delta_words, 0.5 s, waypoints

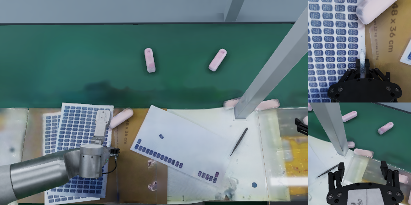R 433 817 254, -31 60 74, 91 -2 40, 70. L -156 1036 212, 2 94 33, 100 0 -6, 9. Camera 1052, 0 94 34, 100 0 0

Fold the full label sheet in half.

L left 12 up 1 away 2 tipaway 0 close 9
